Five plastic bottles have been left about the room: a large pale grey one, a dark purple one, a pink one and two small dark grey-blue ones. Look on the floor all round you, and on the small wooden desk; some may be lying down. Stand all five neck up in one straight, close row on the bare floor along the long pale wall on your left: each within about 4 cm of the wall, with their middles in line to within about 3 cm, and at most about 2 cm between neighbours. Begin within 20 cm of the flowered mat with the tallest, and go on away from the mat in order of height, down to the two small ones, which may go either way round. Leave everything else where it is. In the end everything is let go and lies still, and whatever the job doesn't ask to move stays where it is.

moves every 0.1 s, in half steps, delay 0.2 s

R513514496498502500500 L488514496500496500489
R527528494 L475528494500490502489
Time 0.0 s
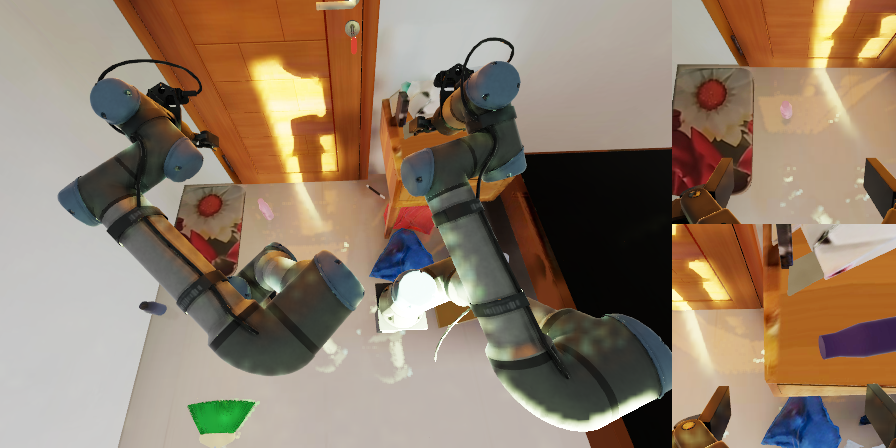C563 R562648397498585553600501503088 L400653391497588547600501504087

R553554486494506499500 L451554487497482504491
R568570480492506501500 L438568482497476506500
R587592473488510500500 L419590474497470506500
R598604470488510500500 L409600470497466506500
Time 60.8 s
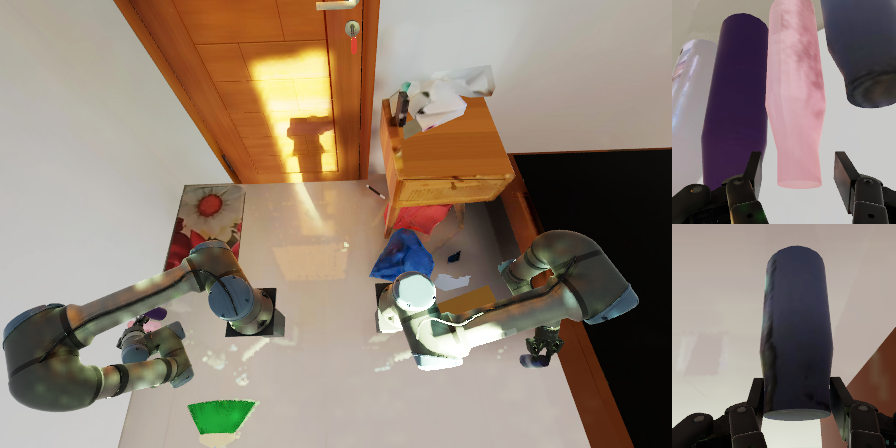C563 R702827259504570428600498504046 L276815296440568542445503417052

R475468502 L525476480
R453436501 L548448465
R441416499 L559430456
R414400483504506499490 L580416437502484490500
R399400471506514499490 L587414422501468480500
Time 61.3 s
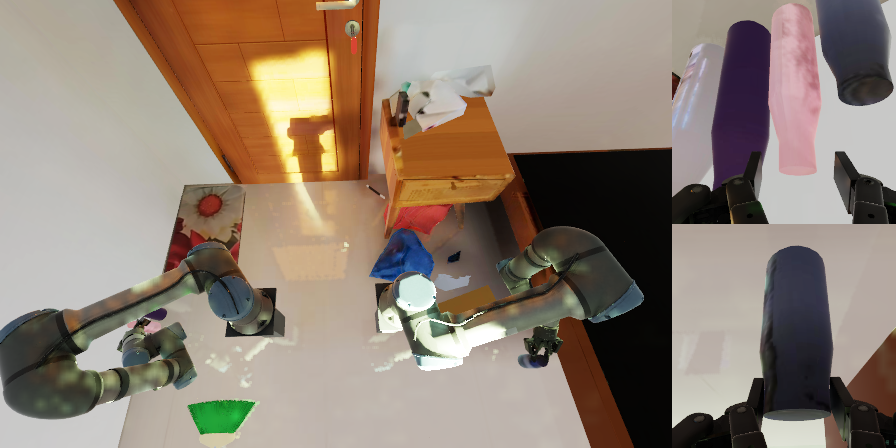C563 R696820259503570428600499503046 L282810292440568542445503417052

R381406458508520501490 L590424413501450468500
R378416453506522501490 L584436412501442464500
R371428446506524501490 L577452419502436462536
R369434444506526501490 L573460422499436464536
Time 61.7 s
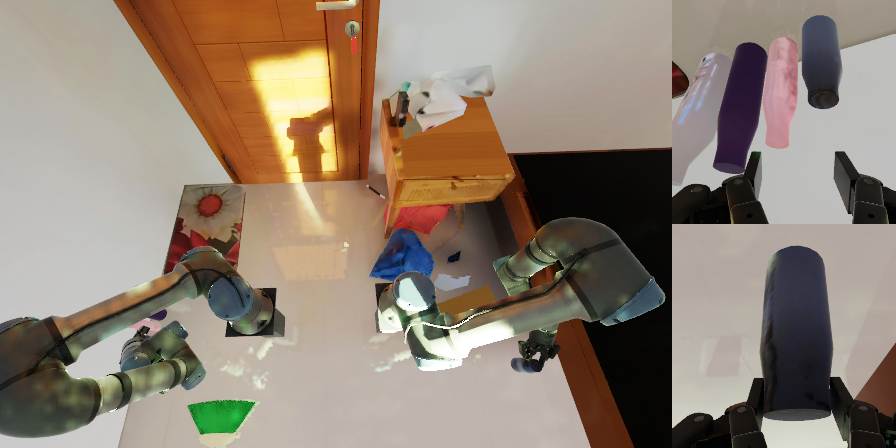C563 R677803253497572431600499495046 L298795278442576530465510407052

R367442441506528501490 L568468427497436467534
R367444441506528501490 L565470429497436469519
R364450439506528501490 L565476433496434471506
R361452440506528503490 L566478435496432471500
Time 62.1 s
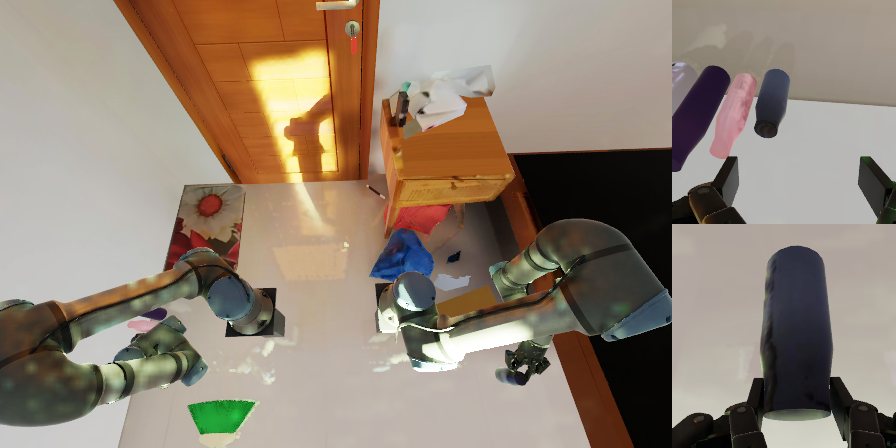C563 R653791243485575435598500478046 L311788264453588508507513401084

R359458440504530503490 L566482439494432473500
R359460440504530503490 L566480439492432474500
R357468440502532502490 L568482442491432476500
R357472442502532502490 L568484442489432478500
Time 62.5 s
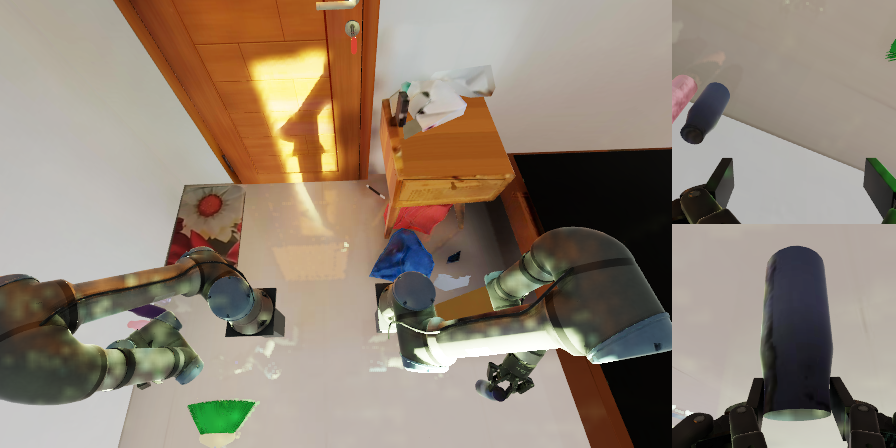C563 R630784233474576440593503463046 L322785254468594491545507411087

R355480445502534502490 L567486443489432478500
R353482445504534503490 L567486443487432480500
R352490449501534504490 L569486444485432479500
R350492449501534504490 L569488446483432479500
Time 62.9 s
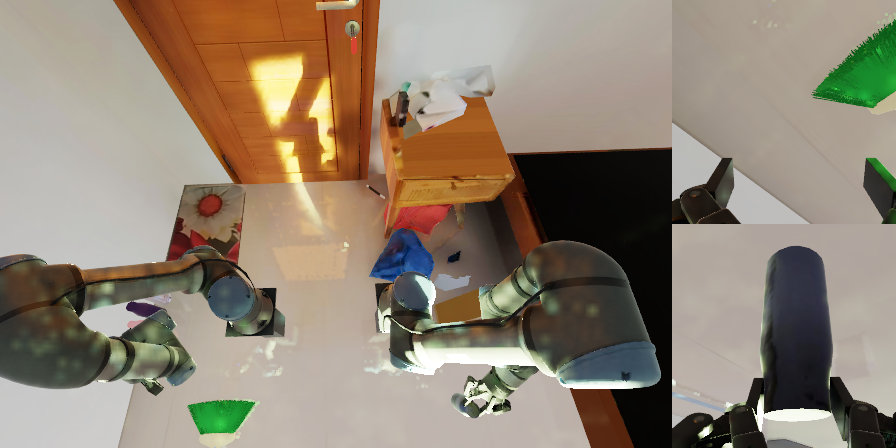C563 R600778221460576449582505443046 L336782242493597475582491443087

R349496453499534504490 L571488446483432479500
R347496454501534504490 L571488448483432481500
R348498461499534504490 L573490448480432483500
R346500464501532504490 L573490448478432483500
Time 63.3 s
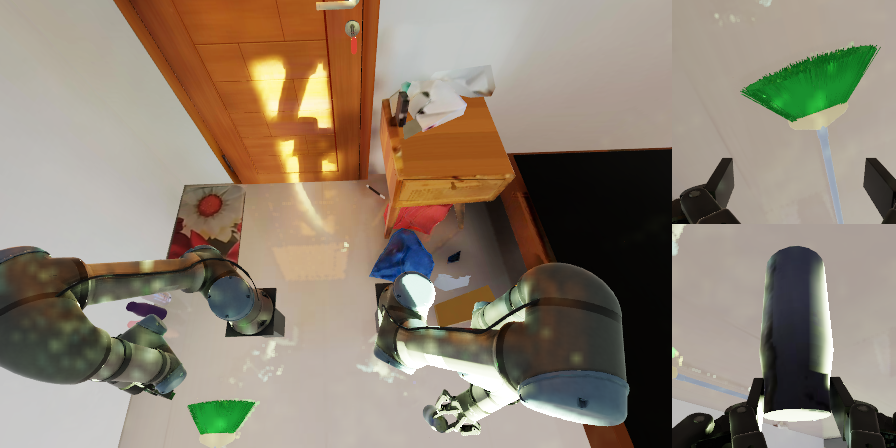C563 R573777212448575460567508426046 L349780233519593468595475484087

R344500472499532504490 L574492451479434481500
R343500478499530504490 L574492451479434481500
R342500486500530502490 L576494453477434480500
R342498490500528502490 L576494453475432480500
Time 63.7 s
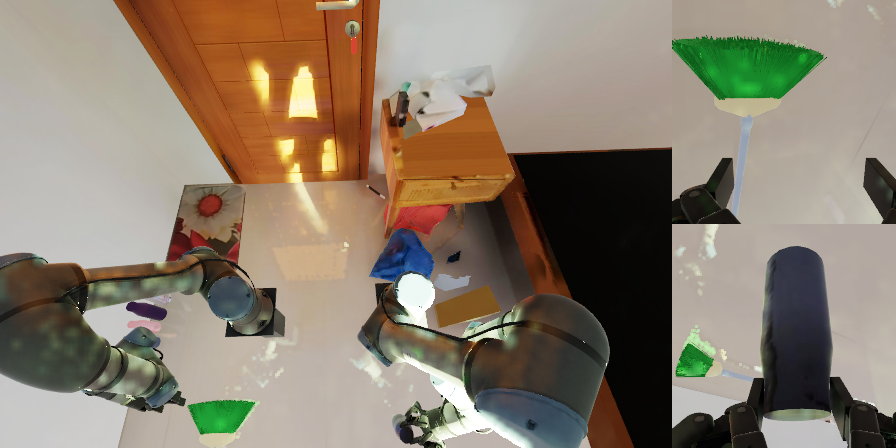C563 R545777206439574472550509414046 L362779223543585469589465528087

R341498496498526502490 L578494453475434480500
R342496498496524501490 L578494453475434480500
R341498506496524501490 L582496456475436480500
R343498508494524501490 L579498457473436480500
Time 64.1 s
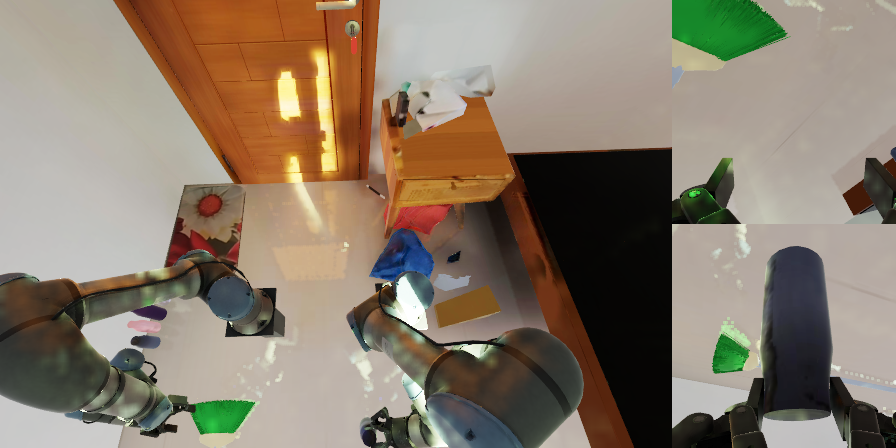C563 R516777205434573483534509406046 L376778215565574480564462567087

R342504512493522503490 L583500460473436480500
R342506512493522503490 L583500460471436479500
R342514516493522503490 L587502463471436479500
R344518517491522503490 L588506465471436479500
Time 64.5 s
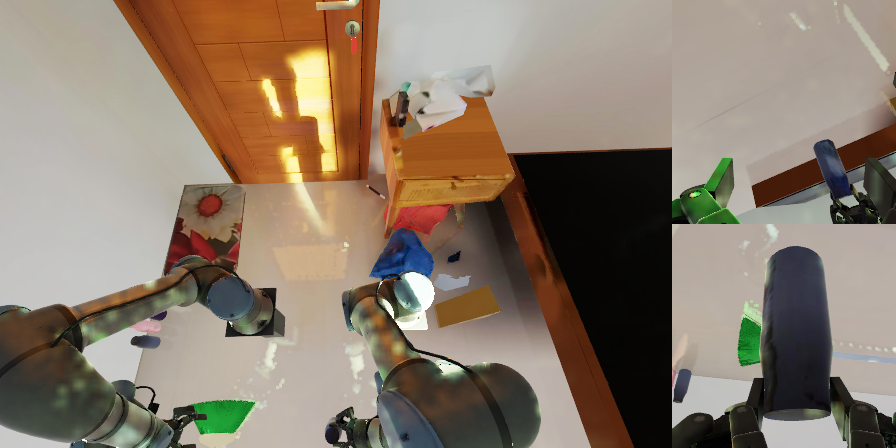C563 R491777206432572489522506403046 L389777208577564496531468590087

R362526517493518503490 L598512470471436479500
R379528514493516503490 L603516473469436479500
R409526510496510501490 L605528488474450482500
R424522509496508501490 L601536499482462487500
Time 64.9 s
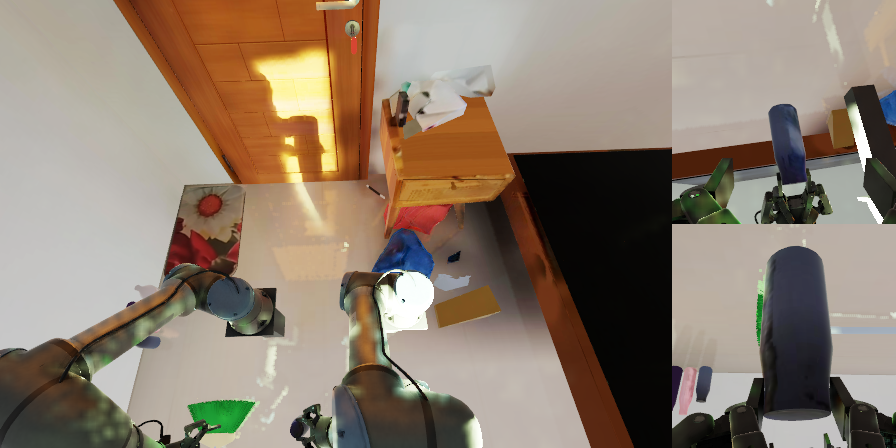C563 R460780210429571496507501400046 L408779201582554520484487598087

R452514507498504502490 L583538515491482493500
R467510505498504502490 L564534518496492497500
R486506502 L540524518
R494502499 L528518512
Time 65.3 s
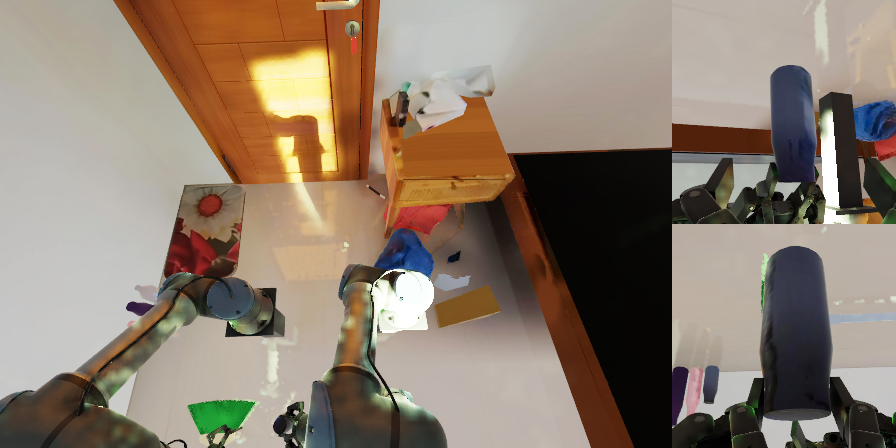C563 R447784211428570498502499400046 L424785201580550532463500593087

R500500498 L513508506
R500500500 L506504503
hold
hold
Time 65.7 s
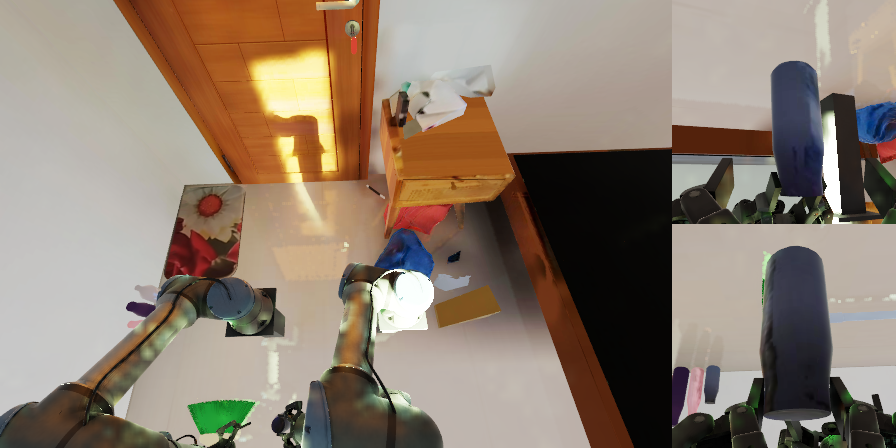C563 R446785212428570498502499400046 L429788203580550532463500593087

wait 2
L515514510496500501500
L531528521491500503500
L554544528491500503500
L566548530
L568548529
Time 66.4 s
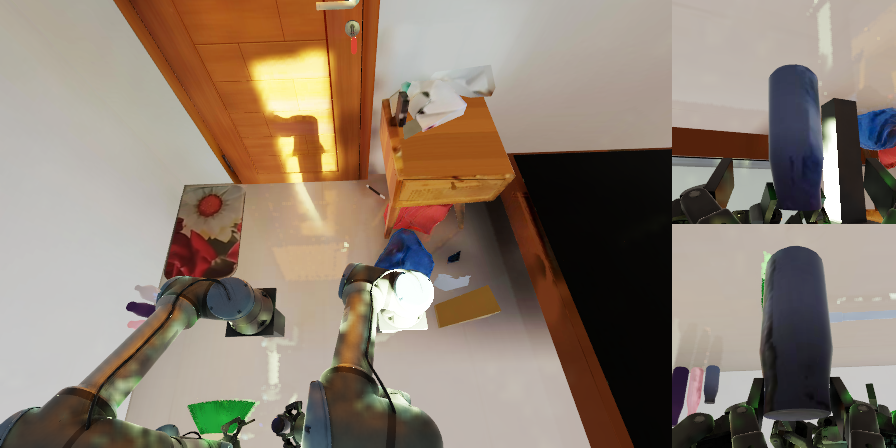C563 R446785211428570498502498400046 L432791205580552531463502593087

L565544526
L550534518
L540528516
L523516510498500500486
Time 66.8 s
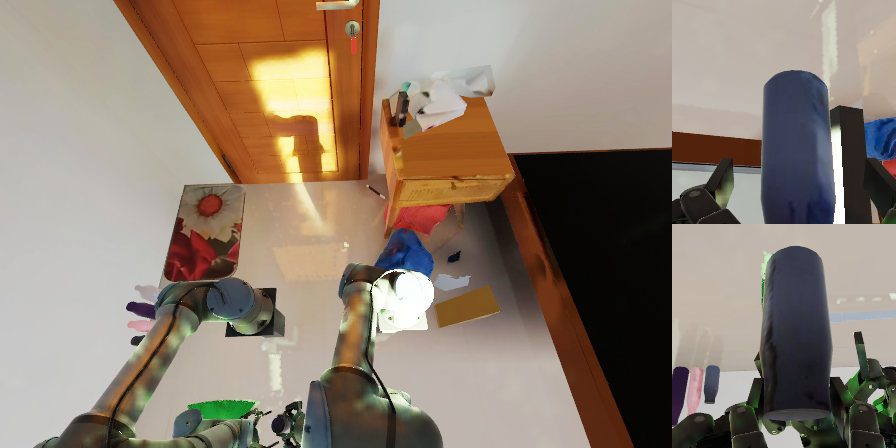C563 R446785211428570498502498400046 L444799210579553530463504593087

L517510507500500500486
L508504501500500500460
L504502501500500500460
L500500500500500500460
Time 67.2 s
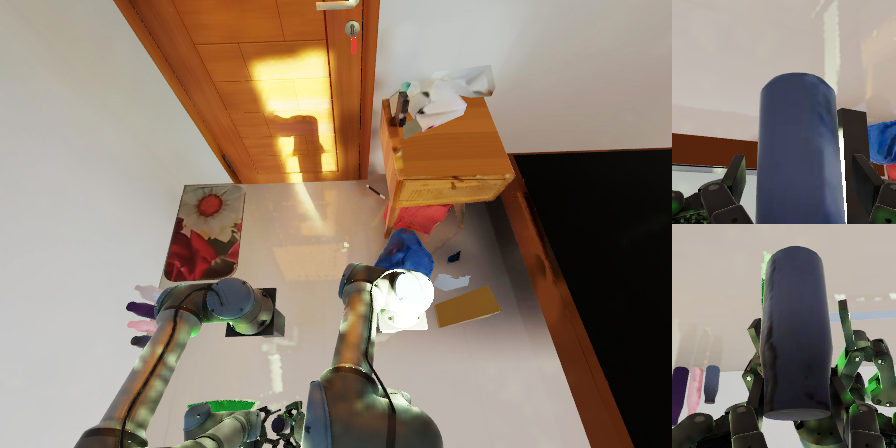C563 R446785211428570498502498400046 L449802212579553530463504593072

L500500500500500500460
L500500500500500500460
L500500498500500500460
hold
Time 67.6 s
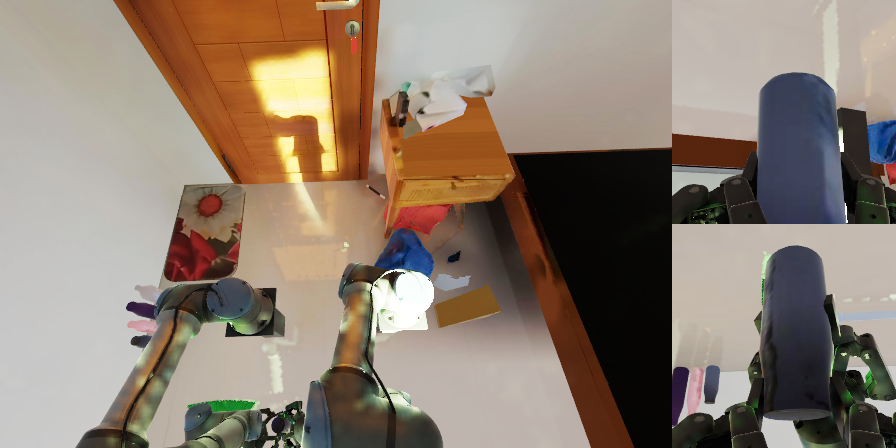C563 R446785212428570498502499400046 L449802212579553530463504593054

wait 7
R500500500500500500530
R500500498500500500530
R500500500500500500530
R500500498500500500521
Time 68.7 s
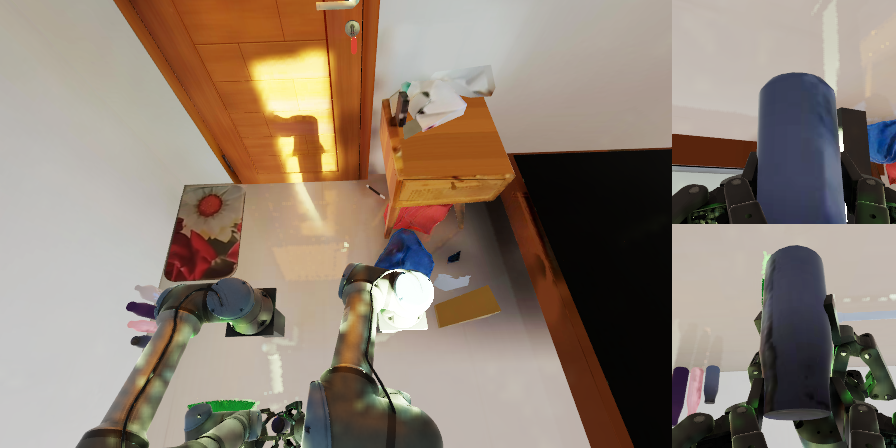C563 R446785212428570498502499400050 L449802212579553530463504593054

R512488500500500500509
R524476502
R550450502 L483502493
R565436500 L464504486
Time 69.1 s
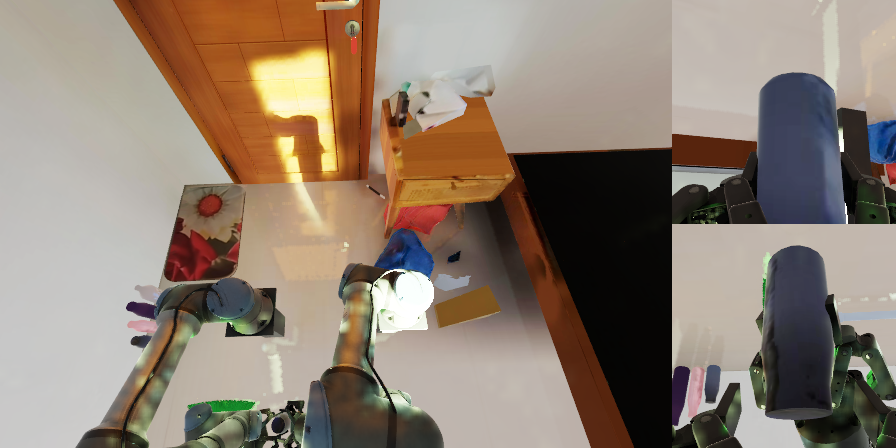C563 R447784212428570498502499400076 L449802212579553530463504593054

R575426499 L427500477500498502490
R573428499 L405494471498496502490
R561440499 L377478487493482507490
R551450500 L364466506486470510490
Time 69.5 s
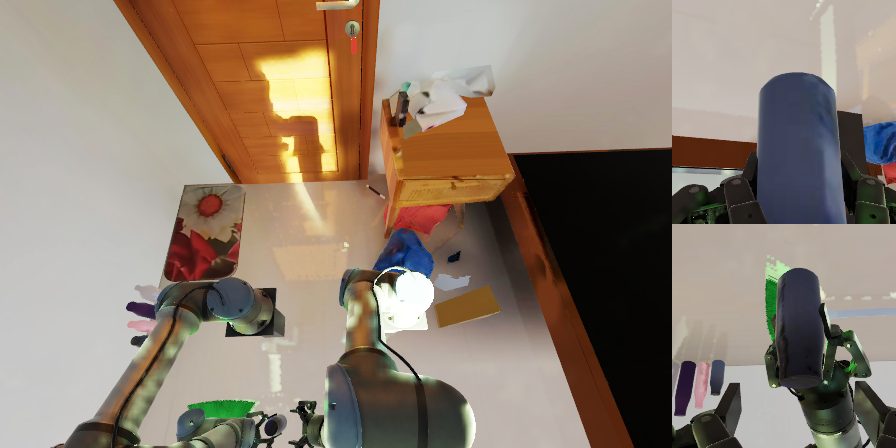C563 R458773212428570498502499400076 L441803209579553531462503592054

R533468499 L354462530484454514490
R524476500 L352468540482450513490
R510490500 L354482553484444514490
R506494501 L354490555486442514490
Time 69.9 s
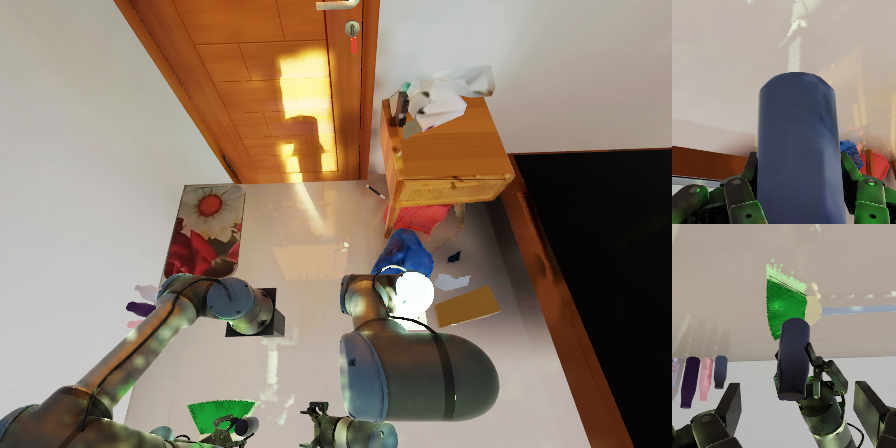C563 R467765212428570498502499400076 L416797211568561541444507582054

R500500500 L357506559488438512490
L357514561490438511490
L359526563495438509490
L359530562497438508490
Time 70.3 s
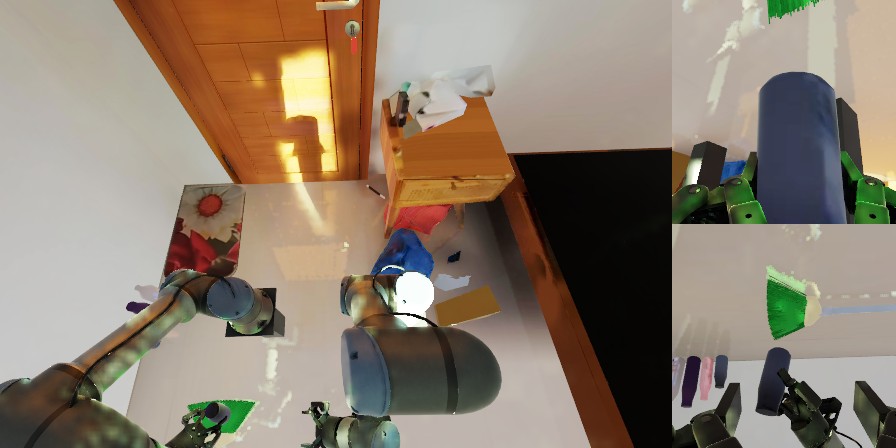C563 R468764212428570498502499400076 L390796222544570557417507555054

L361538562499438508490
L361542562501440506490
L363546562503440507490
L363548560505440505490
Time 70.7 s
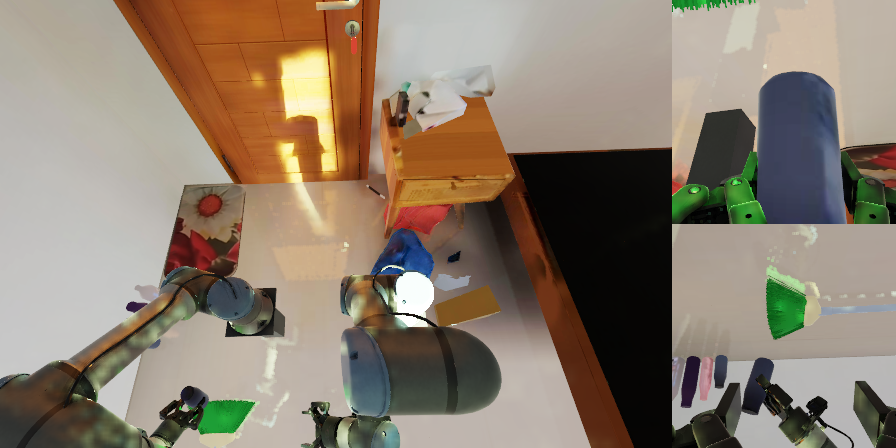C563 R468764212428570498502499400076 L364802233515573567402503518054

L364550558507442505490
L364550558509442505490
L366552556513444506490
L366552556516444504490
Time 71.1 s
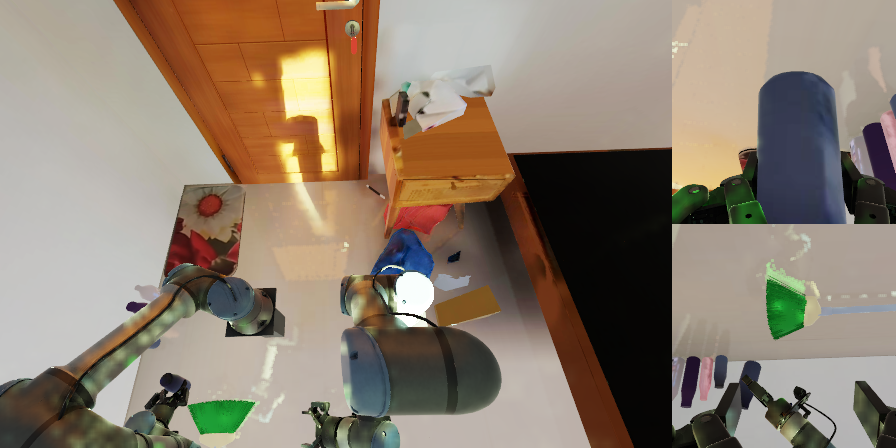C563 R468764212428570498502499400076 L339811243486571569402500481054

L365556552517448505490
L363556550517450505490
L365560548519456507490
L367562547521460507490
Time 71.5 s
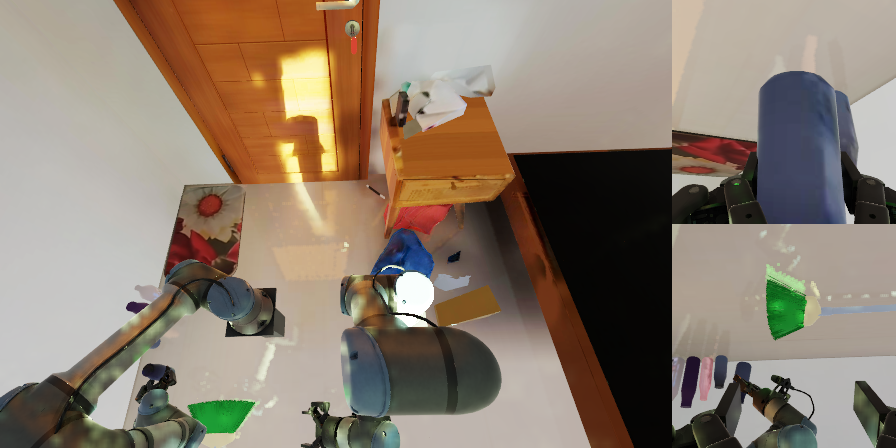C563 R468764212428570498502499400076 L314821253460563566414500448054

L385564537517472507490
L400560529512482504490
L424550521506494501490
L438540519
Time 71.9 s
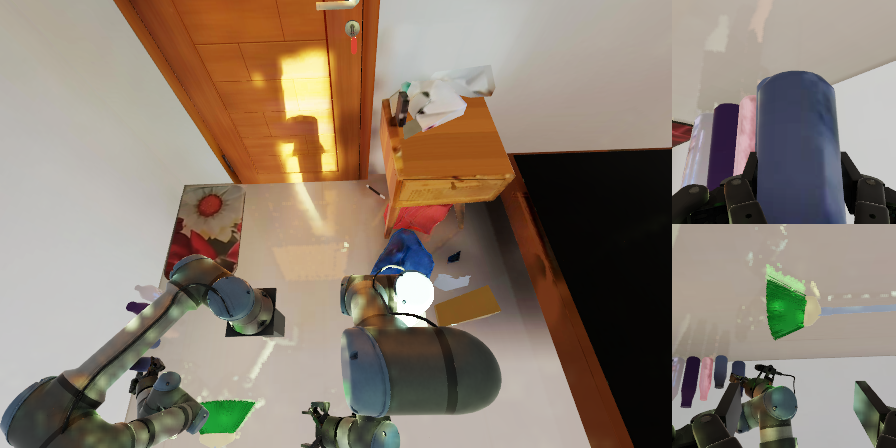C563 R468764212428570498502499400076 L291832260443554562428503430054

L460526512
L472518510
L489508506
L495506505
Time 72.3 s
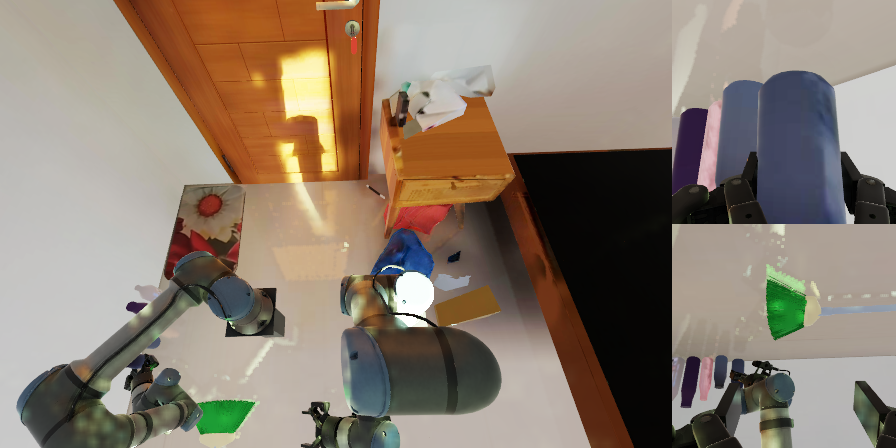C563 R468764212428570498502499400076 L280838262442553562429504429054

L502502502
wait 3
L497508506
L495516509
L492520511
L494520511
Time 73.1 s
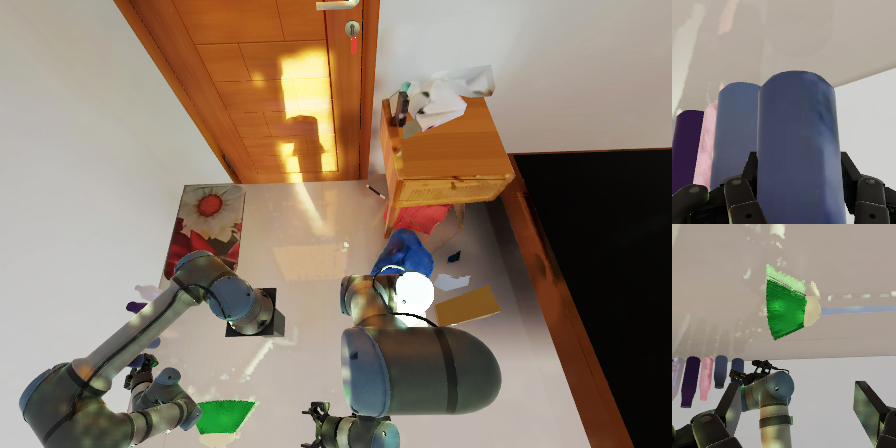C563 R468764212428570498502499400076 L279840263442553562429505429054

L497514506
L499510504
L500504500500500500515
L500504502500500500515
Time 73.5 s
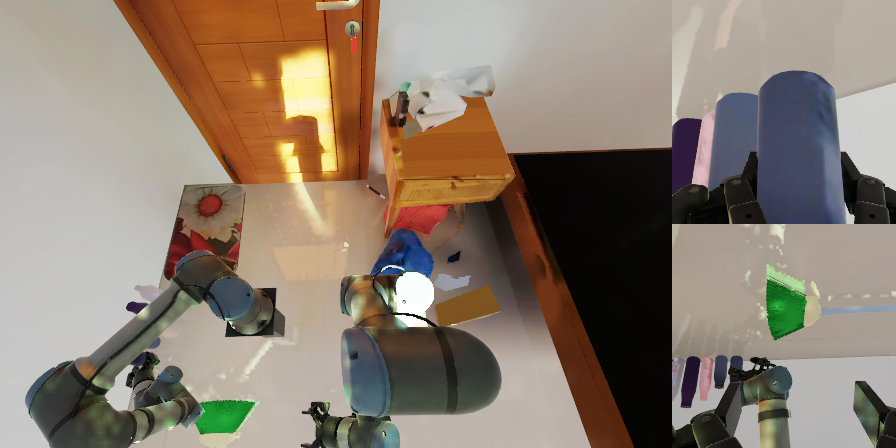C563 R468764212428570498502499400076 L278843265442553562429505429054

L500502500500500500515
L500500500500500500510
hold
hold
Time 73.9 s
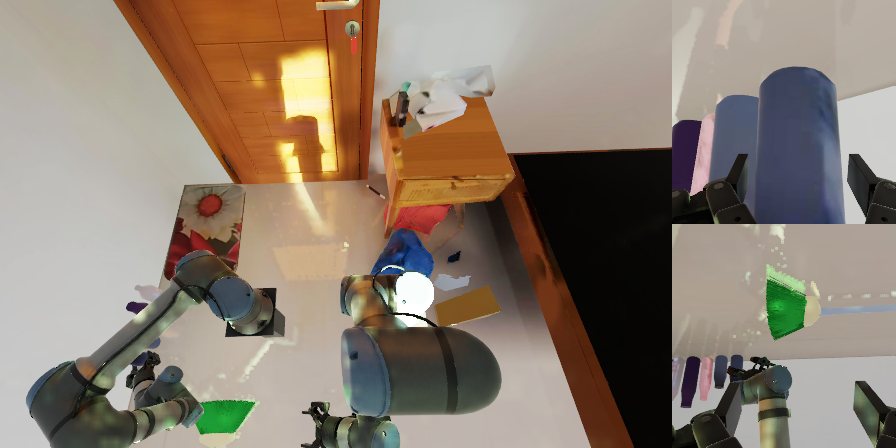C563 R468764212428570498502499400076 L278844265442553562429505429069

hold
L509492491
L519486481
L536470463
L542460452
L551442443
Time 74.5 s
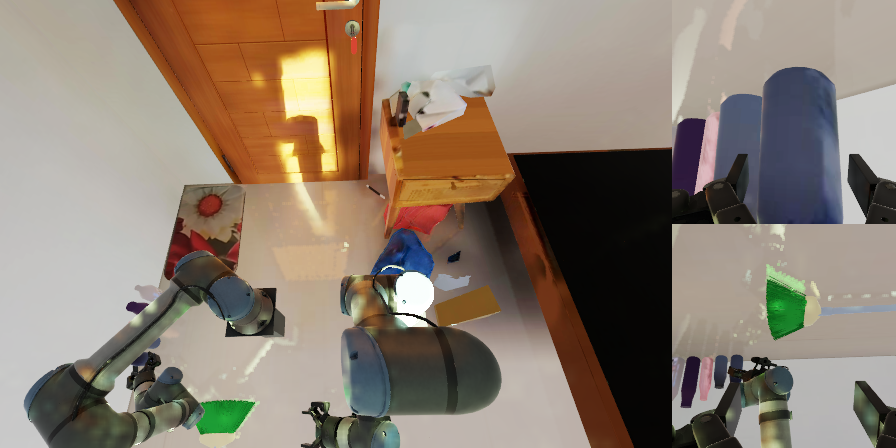C563 R468764212428570498502499400076 L281842263442553562429505429069

L554434439
L551430445
L543434454
L531446466498500500518
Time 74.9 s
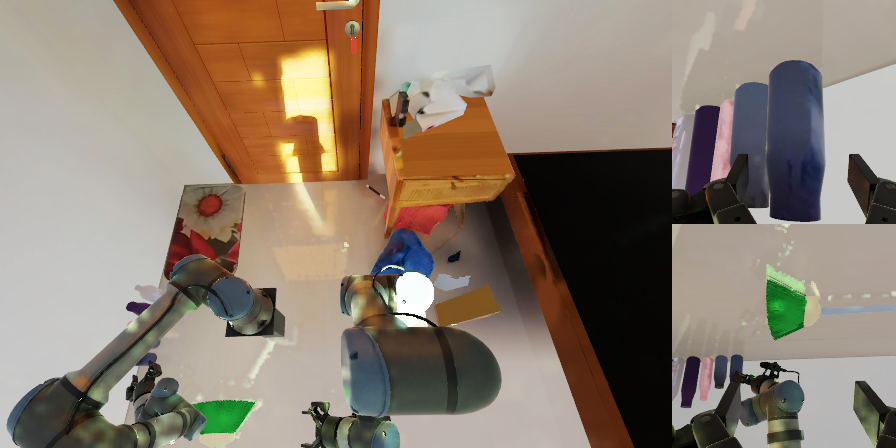C563 R468764212428570498502499400076 L288833254442553562429505429069

L525456471498500500518
L515472480500500500516
L510480485
L505492495
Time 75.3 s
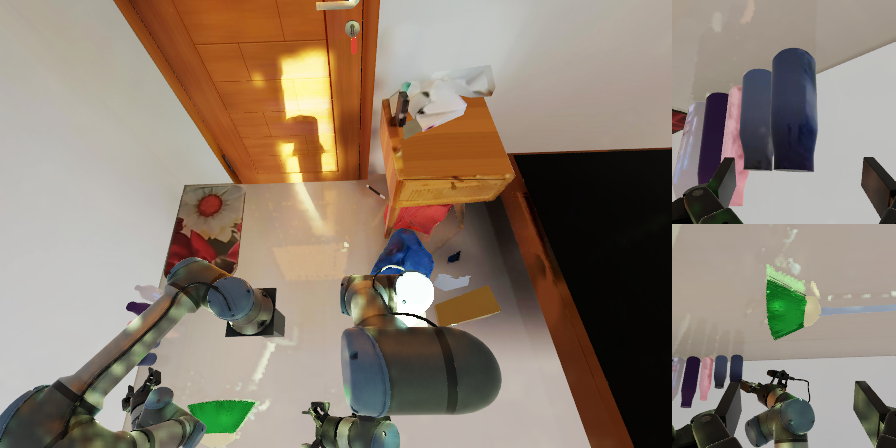C563 R468764212428570498502499400076 L295823247442553562429504429086

L503496496
hold
hold
hold
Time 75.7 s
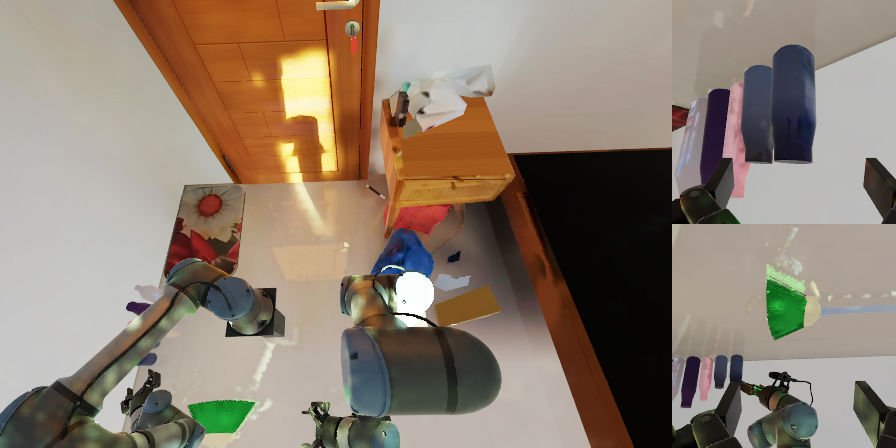C563 R468764212428570498502499400076 L296821246442553562429505429087

hold
hold
hold
hold
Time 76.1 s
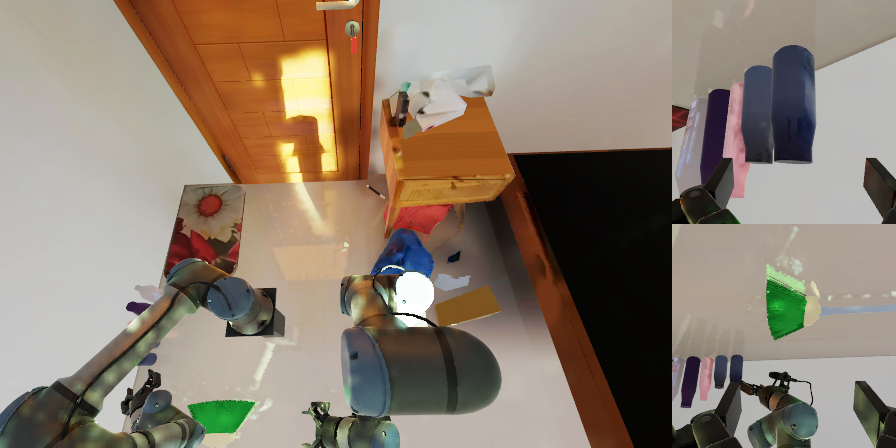C563 R468764212428570498502499400076 L297821246442553562429505429087

hold
hold
hold
hold
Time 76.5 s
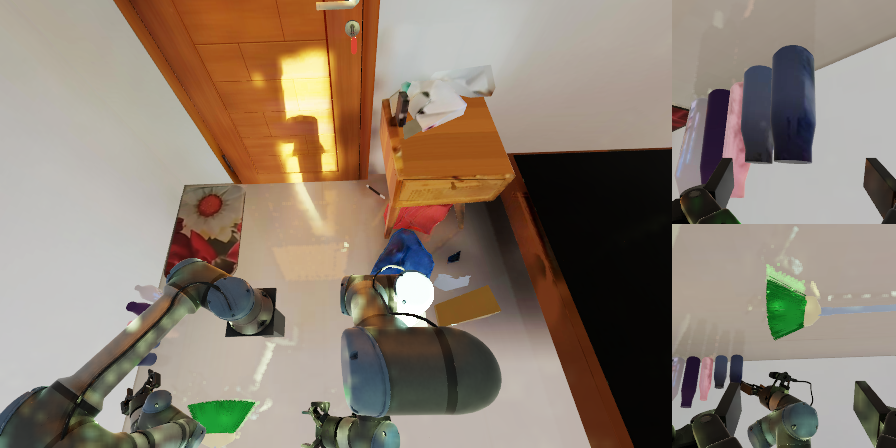C563 R468764212428570498502499400076 L297821246442553562429505429087

hold
hold
hold
hold
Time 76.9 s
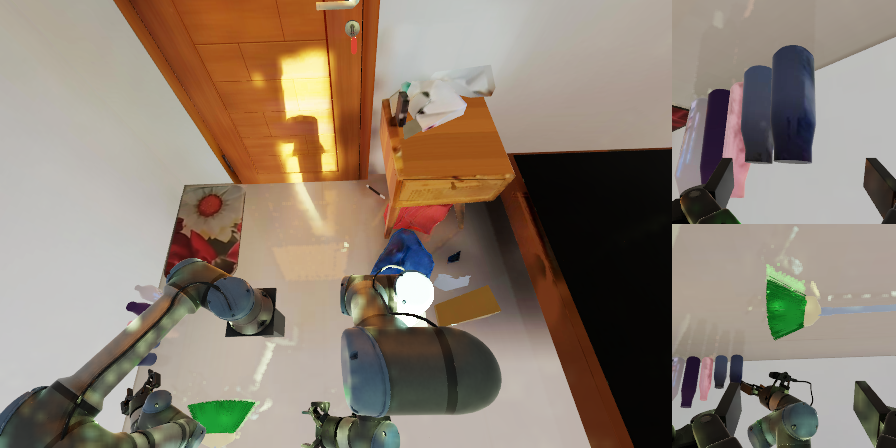C563 R468764212428570498502499400076 L297821246442553562429505429087

done
